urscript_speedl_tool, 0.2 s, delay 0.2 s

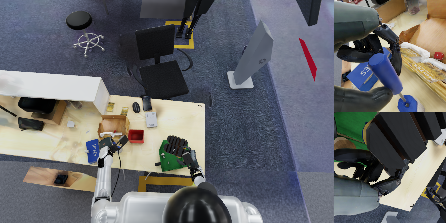R 108 1168 291, -87 35 34, 32 -12 94, 55, tips 23 87 132, 2 164 142, -23 94 76, -48 99 82, -69 120 74. L -333 1233 363, 21 97 12, 49 0 -87, 20, tips 20 -66 81, 9 -132 136, -18 -101 65, -33 -120 76, -54 -128 64. Camera 1357, 2 89 45, 100 -2 0

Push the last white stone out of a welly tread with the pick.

speedl(in_tool([0.000, 0.000, 0.000, 0.00, 0.00, 0.00]), a=5) # right
rq_move(242) # right
set_thumb([0.000, 0.000, 0.000]) # right
set_index([0.000, 0.000, 0.000]) # right
set_middle([0.000, 0.000, 0.000]) # right
set_ring([0.000, 0.000, 0.000]) # right
set_little([0.000, 0.000, 0.000]) # right
speedl(in_tool([0.102, 0.041, -0.023, -0.09, 0.24, 0.23]), a=5) # left
rq_move(255) # left
set_thumb([0.000, 0.000, 0.000]) # left
set_index([0.000, 0.000, 0.000]) # left
set_middle([0.000, 0.000, 0.000]) # left
set_ring([0.000, 0.000, 0.000]) # left
set_little([0.000, 0.000, 0.000]) # left
